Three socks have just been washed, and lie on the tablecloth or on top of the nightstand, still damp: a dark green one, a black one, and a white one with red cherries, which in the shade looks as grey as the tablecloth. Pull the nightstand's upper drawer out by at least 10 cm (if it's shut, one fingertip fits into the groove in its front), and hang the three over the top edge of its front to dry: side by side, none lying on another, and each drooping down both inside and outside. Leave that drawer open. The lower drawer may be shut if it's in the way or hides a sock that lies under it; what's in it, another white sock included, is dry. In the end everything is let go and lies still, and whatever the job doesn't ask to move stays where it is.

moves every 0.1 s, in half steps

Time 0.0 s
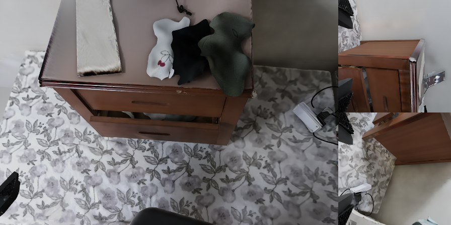C569 R610660280467560573592505538082e605647165 L397657286540525588591497459083e428677182

L521502511502504492488
L539504520503508486489
L576506535504514470490
L603506548503518458495
L617504551501520452500e527516522
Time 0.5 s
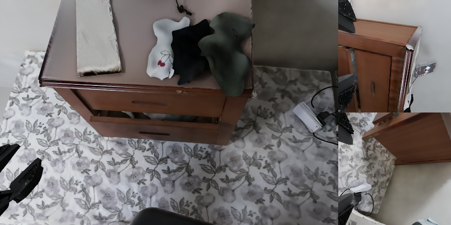C569 R610660280467560573592505538082e605647165 L410658292551515585585480452071e432680187

L617504547499518450500e529512518
L606506536495516450500
L596502532493514450500
L588500529491510452500
L585506521487508455500e498486466
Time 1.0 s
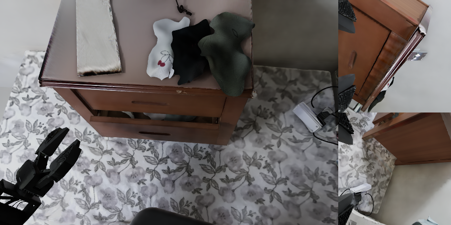C569 R610660280467560573592505538082e605647165 L438659303562491578560442445071e437681188

L583508519483504453500
L583510519481502451500
L585508521477496449500e503474450
L585512521473492448500e505470444
L587516519469490448500
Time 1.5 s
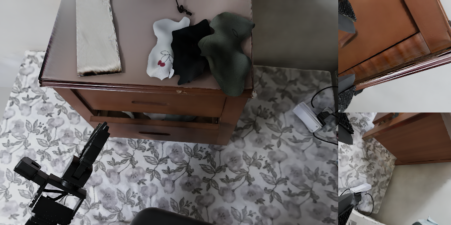C569 R610660280467560573592505538082e605647165 L457661310551481584529412463071e439676177

L585514521465486448500
L584504529469484450500e514482473
L584504535471486452500e512496495
L570500538480494467500
L550492539491498483500
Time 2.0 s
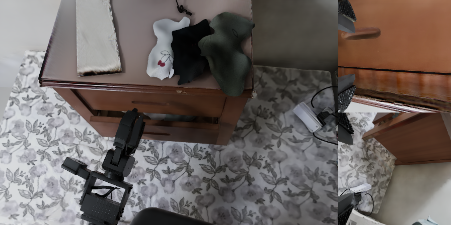C569 R610660280467560573592505538082e605647165 L475664319534488593498401488071e444674174

L520490527498498492500e498516526
L508494507e489506509
hold
hold
hold
L501500516
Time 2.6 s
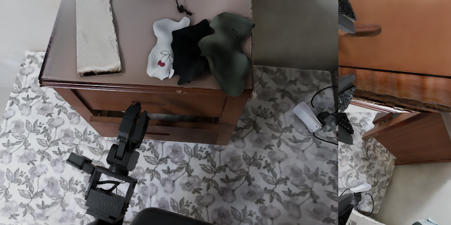C569 R610660280467560573592505538082e605647165 L476663322533488594496401489071e444676177

L500502532
L502498532e464518538
L502496528e454514533
L507496518
L505494512
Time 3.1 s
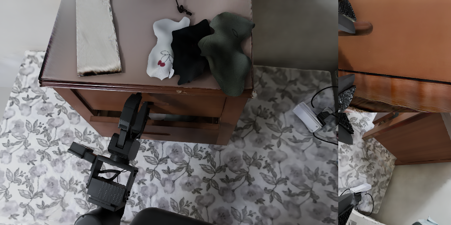C569 R610660280467560573592505538082e605647165 L477662328533488594496401489071e438679184

L500496506e473502510
Le472500506
hold
hold
hold
L502492500
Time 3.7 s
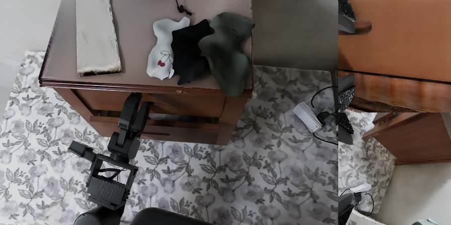C569 R610660280467560573592505538082e605647165 L477662329533488594496401489072e435680185

L502486502
L500480502e463498512
L500474500e451498517
L502476500
L502478500506500498500
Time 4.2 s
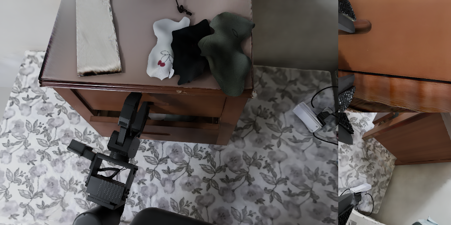C569 R610660280467560573592505538082e605647165 L477662329533491594497400492073e429679187

L500478500506500498500
L500478498506500500500
L499478490506500500500
L499478482506500498500
L498478472506500498500e465484484
L496478466e457478481
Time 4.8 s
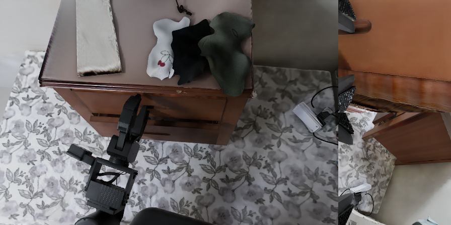C569 R610660280467560573592505538082e605647165 L476662326533491594496400491073e426677184

L497478450
L494478438
L494480428
L491480422
L491480416
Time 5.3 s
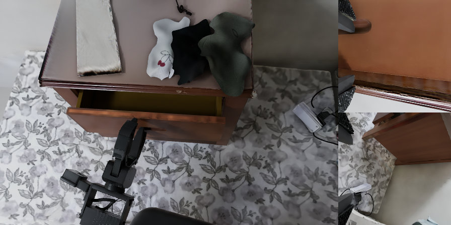C569 R610660280467560573592505538082e605647165 L475662309533490594496401491074e421665170

L491480416
L492480430
L492480442
L496480468
L497480490
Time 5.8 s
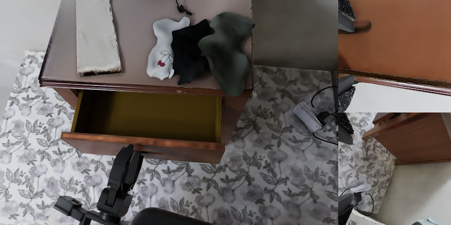C569 R610660280467560573592505538082e605647165 L474661295533490594496400491074e418651158

L498480500
L498480500
L498480500
L498480500
L498480500
L498482500
L498484500
L498484502504500500506
L498486502
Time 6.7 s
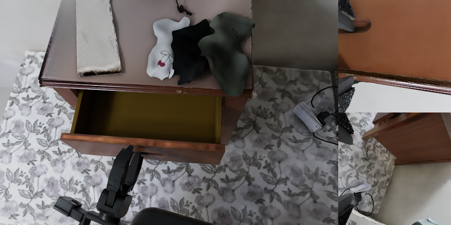C569 R610660280467560573592505538082e605647165 L474661295534490594496400491076e418651158

L498486502
L498486502
L498486502
L498486502
L498486502
L498486502
L498486502
L498486502
L498496502504500500514
L498506502504500500505
L496506498
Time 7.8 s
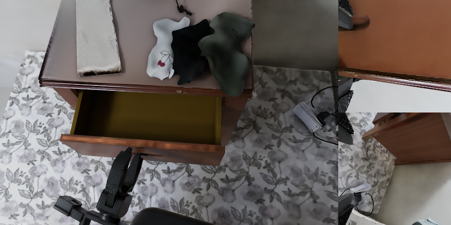C569 R610660280467560573592505538082e605647165 L474660295534487593496401488083e417651158

L494510494
L489514477
L482516463
L486516475
L492516493494498500500
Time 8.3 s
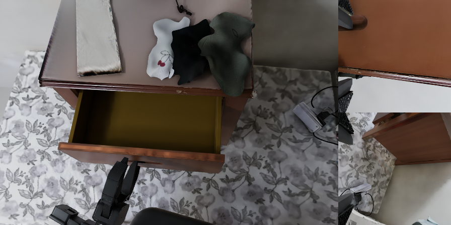C569 R610660280467560573592505538082e605647165 L472660290534486593495401487083e416645155

L494516500
L496516500
L496516500
L496516500
L496516500
L498514500
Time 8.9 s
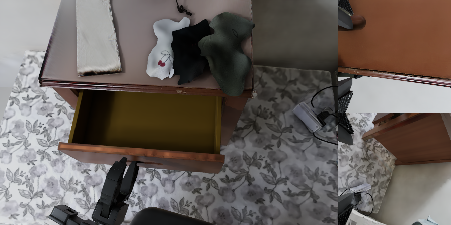C569 R610660280467560573592505538082e605647165 L471660290533486593495401487083e416645155

L500514498
L502512498
L502512498
L502510498
L502510498
L502508498
L502506500
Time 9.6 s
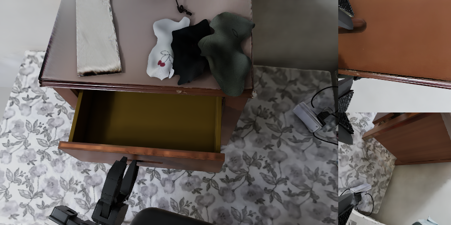C569 R610660280467560573592505538082e605647165 L471661290533487594496401488081e416644155

hold
hold
hold
hold
R481492509503496510460 L491494489506508506460
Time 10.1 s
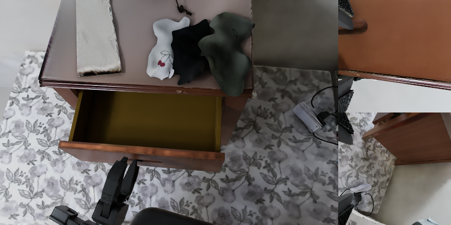C569 R610660280467560573592505538082e605647165 L471661290533488594496401488081e416645155

R463484520505494520460 L482488475511516513460
R432472538508490534460 L474482474517526523460
R409462552513486547466 L471456480528534526465
R397456556513484553482 L473466484524538531481
R395456557513486555491 L473472486524538531491
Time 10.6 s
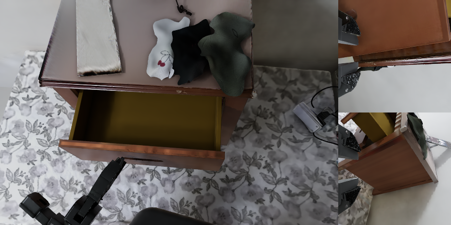C569 R588651291439534572579535550033e606659179 L465655284560481577509405470030e394629164

R395456555511490555500e481550553 L471468492524534535500
R395458549507494556500e472542534 L470464498522530537500
R408468538501500550500 L470458504523524543500
R416470529499502546500 L469454510523516549500
R425474521493506543500 L469448514523510553500e505474490
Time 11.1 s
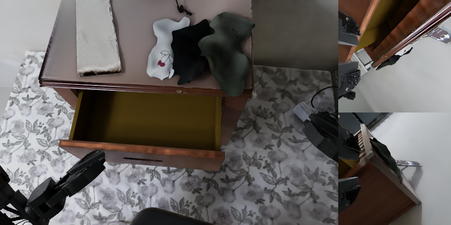C569 R563641301431501572556565552031e598671188 L458646284580496559533421449029e387617169

R427476514484506539500 L471446518523506555500
R432480506476504534500e499490476 L469440524526500557500
R438482500470502530500e514478471 L471440524524496559500
R443488493461500524500 L472438526524494561500
R447486489457498523500 L474438528526494561500
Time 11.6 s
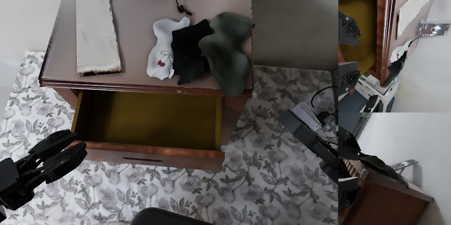C569 R548634302434501575535589529031e599668184 L449632291573525564568458439029e387611168

R451488487453496521500 L476440530526492561500
R453490485449496519500 L478440529524490561500
R451492491451496517500 L485452521519492547500e483488523
R448492497457494517500 L493466514514496533500e483494523
R448498509473496512500 L500482506507500518500
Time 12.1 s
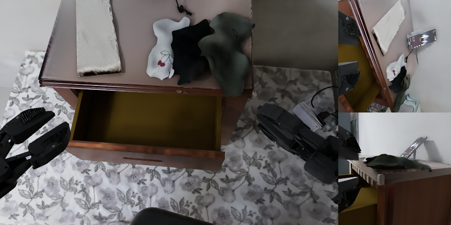C569 R537632301430520569517598490031e611660189 L444621297554540574581499442029e384607172

R453504519484498505500 L504494500502502506500
R471504510492498502500
R488500501
hold
hold
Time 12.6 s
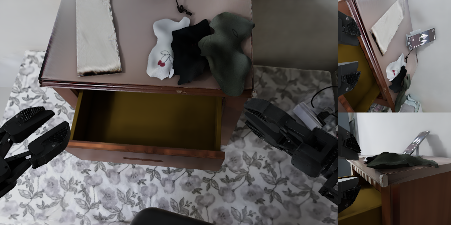C569 R532632303429522567516598485031e616658196 L444620297553540574581500442029e384607172

hold
R498498508488502499500
R495496514478504499500
R489490519472504498500
R485492521466504498500
R483492523470504498500e519476609
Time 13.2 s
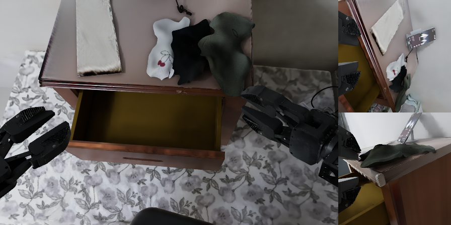C569 R531632308433539563515590460031e623650212 L444621297553541574581500442029e384607172

R483496525474504498500e502488606
R477496523478502499500
R480502525482502499500
R481508521488502499500e484506559
R483510515494500498500e474526542
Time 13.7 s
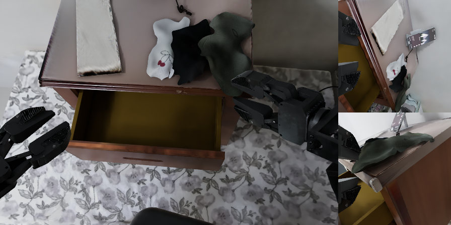C569 R526633314435550557515582445031e623648231 L444621297554541574581500441029e384607172

R486504507
R496502502
hold
hold
R500500500500502500493
R500500500500502500493
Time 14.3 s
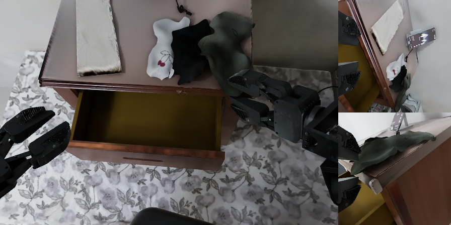C569 R525633314435550557515582445028e621649234 L444621297554541574581500441029e384607172

R498500498500500500486
R500500500500500500486
R500500500500500500486
R502500502500500502489
R502500502500500502489
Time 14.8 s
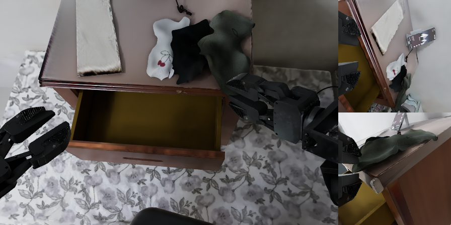C569 R525633314434550557515582445017e621650233 L444621297554541574581500441029e384607172

R502500502500500500490
R500500502500500500493
hold
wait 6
R502498502
R502494502
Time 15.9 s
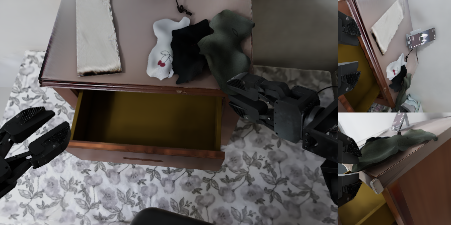C569 R525633314434550556515582445017e621650234 L444621297554541574581500441029e384607172

R502490502e475528518
R500488502e467536524
R496484502
R498482502
R498488500e483512517
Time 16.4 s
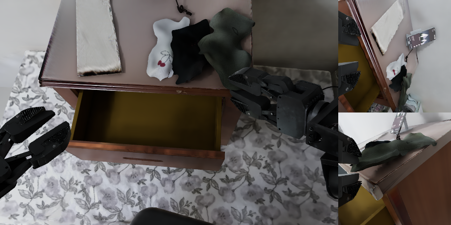C569 R526630315435550557515582445017e617654238 L444621297554541574581500441029e384607172

R496496498e483516511
R494498496
R498498496
R498498496
R498500496
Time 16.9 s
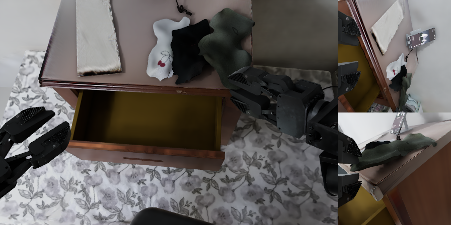C569 R526630315435550557515582445017e615655239 L444621297554541574581500441029e384607172

R498500496
hold
hold
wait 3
R500480496
R500462492
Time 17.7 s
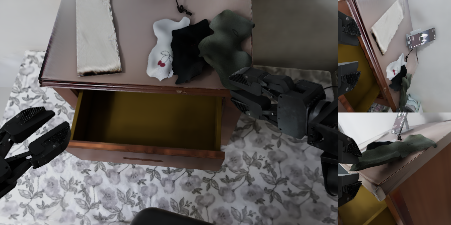C569 R526628314435550556515582444017e615655240 L444621297554541574581500441029e384607172

R497440486508496500490
R497430482512494501490e484492539
R501424478516492501490e482498535
R500422474518490503490
R500420468524488503490
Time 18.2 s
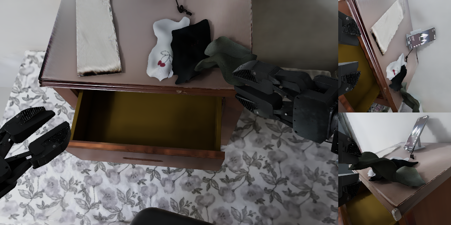C569 R525611308430543556518588455016e612653248 L444621297554541574581500441029e384607172

R500420464528486502490
R489424457530482504490
R477426451532480506490
R453444449529480508490
R433462450525482511490e456522527
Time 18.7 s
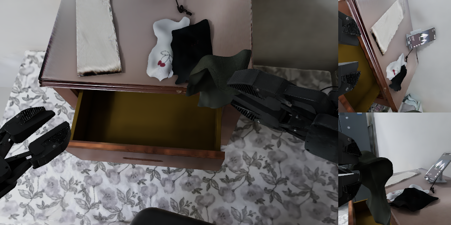C569 R518594296419525553518597482016e606655253 L444621297554541574581500441029e384607172

R421486453519484511490e453528523
R417496455513484511490
R430506466506488508490
R444510475504490504490
R471506486502494502490e480512505
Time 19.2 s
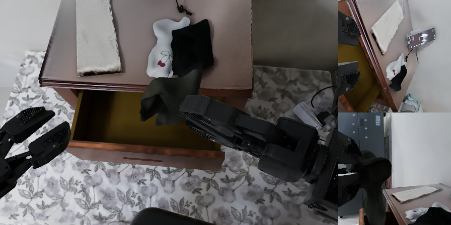C569 R502593288413514546513599493016e599659256 L444621297554541574581500441029e384607172

R490502495e484510505
hold
hold
hold
hold
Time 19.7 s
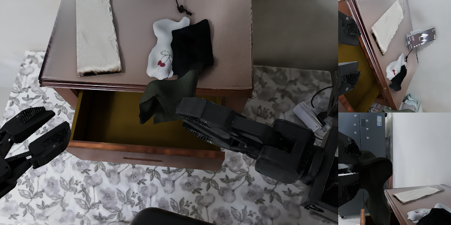C569 R501593288412514546512599493016e597660256 L444621297554541574581500441029e384607172

hold
hold
hold
hold
hold
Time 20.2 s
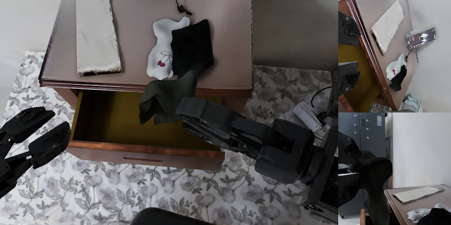C569 R501593288412514546512599493016e597661255 L444621297554541574581500441029e384607172

hold
hold
R502522506496502502490
R505544510490502507490
R507576516483502509490
R509594521479502511490
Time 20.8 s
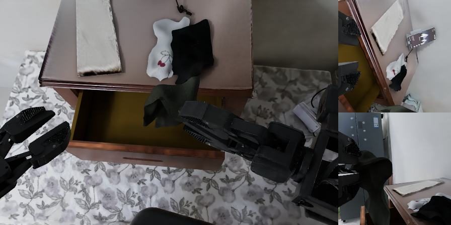C569 R501604290412512546507599487016e597669242 L444621297554541574581500441029e384607172

R509608523477504511490e467572358
R510612525475506512490e461556358
R507610518477504511490
R509610515479504509490
R506596498488508503490
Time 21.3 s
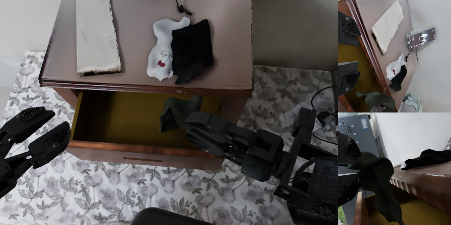C569 R503627294412512547498596471016e592679212 L444621297554541574581500441029e384607172

R503582480498510498490
R495548450512506497490
R494526438522506497490e474472377
R494512432528504496490e468462376
R496510434530504496490
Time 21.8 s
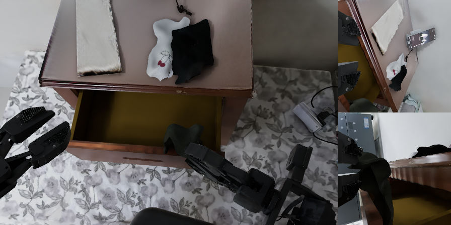C569 R502638282416505555499599490016e587672179 L444621297554541574581500441029e384607172

R496518440530506496490
R497524446530506498490
R497528456528504498490e471438418
R500532464524504497490e482440437
R498532466522502497490
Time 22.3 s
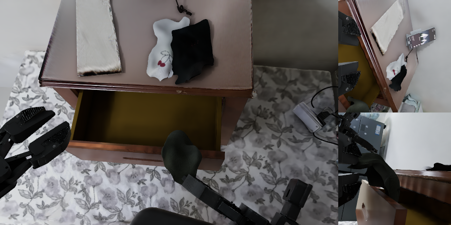C569 R501643270419490557501598519016e578658157 L444621297554541574581500441029e384607172

R498530472522504499490
R501530480522504499490e486460467
R501530482520504501490e511464477
R497532484522504501490
R497534490522504503490
